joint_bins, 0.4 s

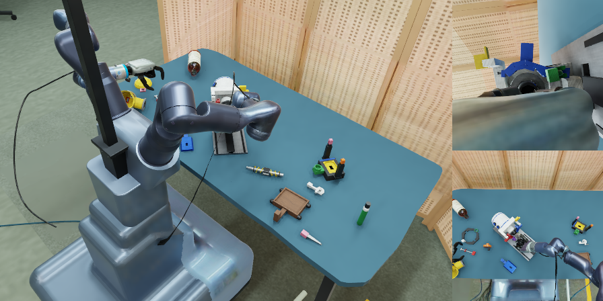R joints 59 -104 52 -69 78 41 -9, 451 58 92, 83 56 -4, -13 11 -99, 20, tips -10 93 116, -27 111 146, -30 77 98, -43 78 81, -58 81 72. L joints -25 -74 18 -93 67 91 4, 339 373 128, 37 -45 -82, 93 13 35, 59, tips -2 83 129, 14 129 150, 17 78 90, 32 83 76, 51 85 69. Camera -399 -758 994, 52 50 -69, 70 -71 1

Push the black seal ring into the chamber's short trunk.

130 126 129 132 130 128 126 50 128 128 128 128 128 128 128 128 128 128 128 128 128 128 128 128 128 128 128 128 128 128 161 128 128 128 128 128 128 128 128 128 128 128 128 128 128 128
